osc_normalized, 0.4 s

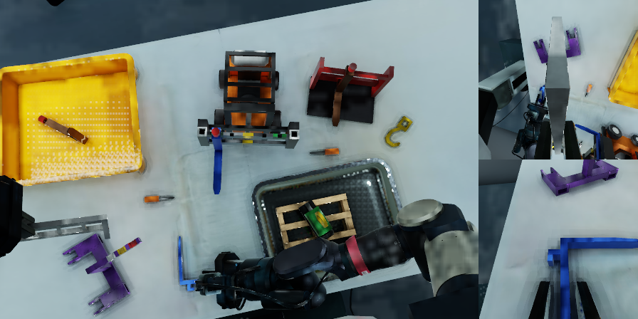R 102 109 16, 8 80 -60, 99 -11 -1, 27. L 267 365 325, -28 -18 -94, 96 4 -29, 10. Camera 172 24 992, 20 -4 -98, -19 -98 0

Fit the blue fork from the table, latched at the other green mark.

[-0.008, 0.000, 0.010, 0.006, 0.004, 0.002, 1.00, 0.000, 0.000, 0.000, 0.000, 0.000, 0.000, 1.00]
